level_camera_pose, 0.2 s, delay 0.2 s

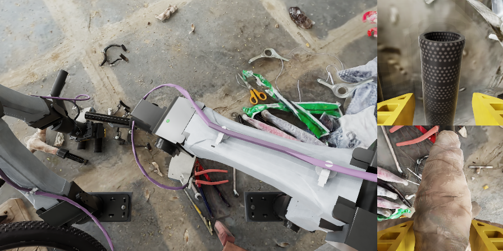R 11 523 85, 12 99 6, -96 11 24, 44. L -376 768 164, 26 97 -2, 96 -26 11, 48. Camera 799, 0 97 26, 100 0 0
R503631271512599506404511524044 L406692291526597498596474511048

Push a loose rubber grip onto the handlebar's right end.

R503631271512599506404511524000 L406694294524597501597476508047
